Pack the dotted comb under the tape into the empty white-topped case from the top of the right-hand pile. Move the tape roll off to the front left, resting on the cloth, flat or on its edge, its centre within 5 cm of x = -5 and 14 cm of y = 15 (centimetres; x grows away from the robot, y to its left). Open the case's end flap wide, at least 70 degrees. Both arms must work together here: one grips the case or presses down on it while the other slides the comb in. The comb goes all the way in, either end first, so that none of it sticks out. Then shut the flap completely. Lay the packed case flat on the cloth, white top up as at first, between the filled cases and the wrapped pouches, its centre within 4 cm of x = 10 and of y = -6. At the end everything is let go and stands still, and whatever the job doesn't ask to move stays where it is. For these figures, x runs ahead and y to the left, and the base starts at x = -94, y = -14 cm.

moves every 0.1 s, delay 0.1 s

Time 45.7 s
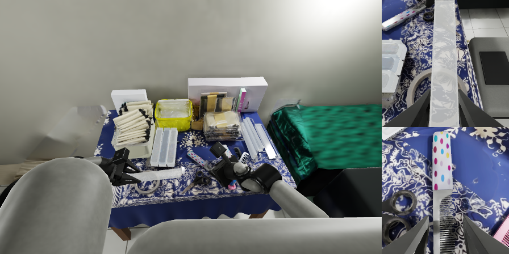C546 R523662350450571549570500571038e590602256 L460649333583555501501501400029e423584251

R496502500
R497500499
R497500498
R497500498
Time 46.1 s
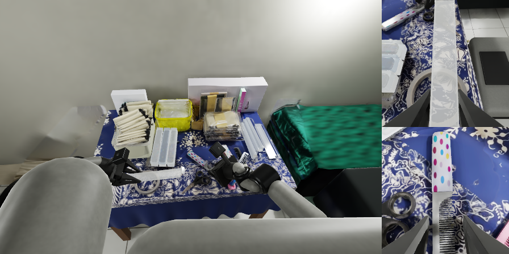C546 R523662350449571549570500571038e589602256 L460649333583555501501501400029e423584251

R497500498
R498500498
hold
hold
hold
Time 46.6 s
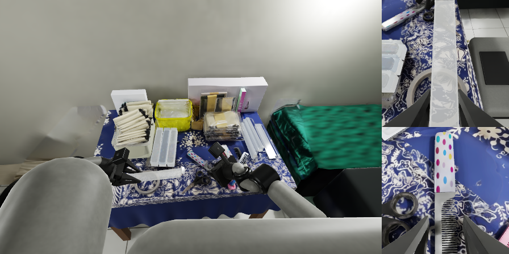C546 R522662350449571549569500572038e589602256 L460649333583555501501501400029e423584251

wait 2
R500501500500500500494
R500501500500500500494
R500501500500500500488
R500501499500500500488
R500501500500500500488
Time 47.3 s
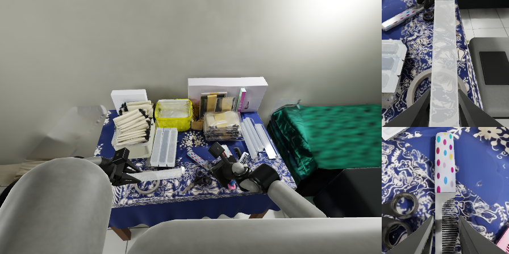C546 R522662350449571549569500572023e589602256 L460649333583555501501501400029e423584251

R500501500500500500488
R500501500500500500494
R500501500500500500494
R500501500500500500494
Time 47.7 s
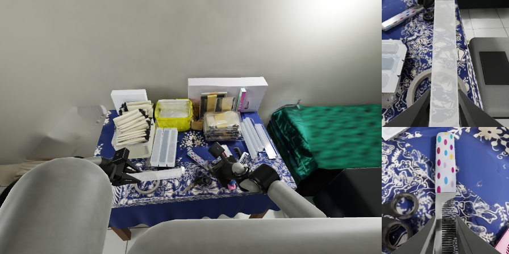C546 R522662350449571549569500572022e589602256 L460649333583555501501501400029e423584251

R501501500500500500504
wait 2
R501497499
R502494498
R501489499
